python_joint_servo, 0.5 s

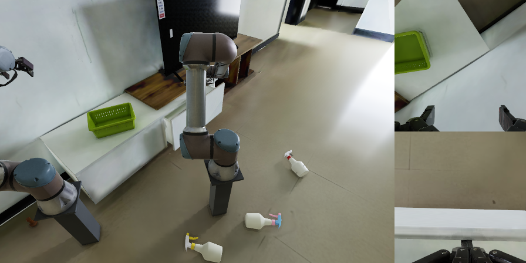R joints 76 -55 98 -132 -90 -51, 642 -402 411, 0 0 -100, -62 78 0, 1. L joints 72 -127 112 -103 -81 -16, 373 447 846, 49 1 -87, -1 100 1, 88. Camera -603 -117 1314, 70 -16 -69, -22 -98 0
right.servo_j([1.335, -0.969, 1.711, -2.304, -1.577, -0.898])
right.gripper.move(0.001)
left.servo_j([1.249, -2.215, 1.958, -1.792, -1.407, -0.276])
left.gripper.move(0.088)

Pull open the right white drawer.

right.servo_j([1.283, -1.017, 1.803, -2.348, -1.578, -0.948])
right.gripper.move(0.000)
